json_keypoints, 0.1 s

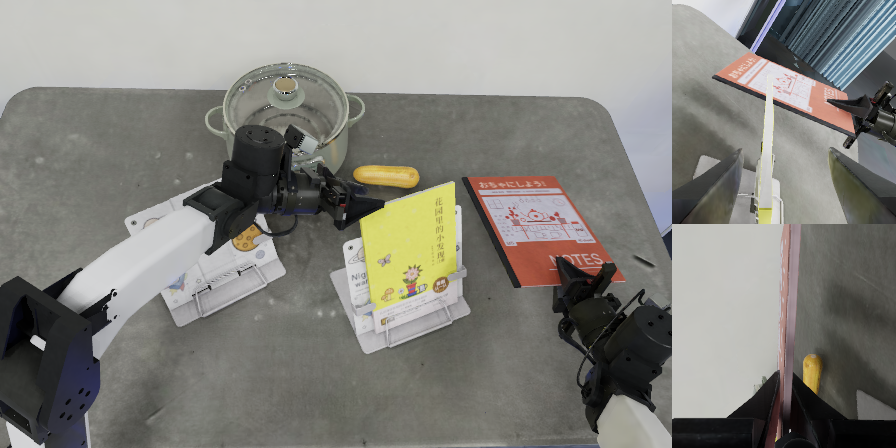R 354 -380 165, 96 13 -24, -25 3 -97, 4. L 414 -76 242, 18 -94 -28, -77 -31 55, 54. Camera -8 5 847, 53 -5 -85, 0 -100 5
{"right": {"points": [238.4, -394.9, 194.1, 356.8, -380.2, 176.5, 350.8, -379.4, 153.3]}, "left": {"points": [391.7, 37.1, 275.4, 385.3, -87.6, 262.5, 442.2, -64.6, 221.8]}}

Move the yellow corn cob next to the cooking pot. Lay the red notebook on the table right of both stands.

{"right": {"points": [248.7, -402.8, 175.0, 366.6, -391.4, 153.2, 361.3, -391.1, 133.9]}, "left": {"points": [397.6, 31.5, 268.8, 393.4, -92.8, 250.8, 451.9, -66.9, 212.6]}}
